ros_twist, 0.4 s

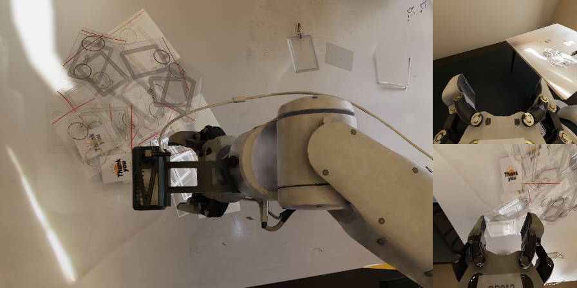R 382 -200 49, 5 26 -96, 100 -2 5, 79. L 355 434 306, 88 -40 -26, -41 -91 1, 126. Camera 298 2 708, 18 -35 -92, -6 -94 35

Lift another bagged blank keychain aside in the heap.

right_twist: {linear: {x: 0.102, y: 0.164, z: 0.042}, angular: {x: -0.31, y: 0.05, z: -0.02}}
right_gripper: {position: 0.060}
left_twist: {linear: {x: 0.000, y: 0.000, z: 0.000}, angular: {x: 0.00, y: 0.00, z: 0.00}}
left_gripper: {position: 0.126}
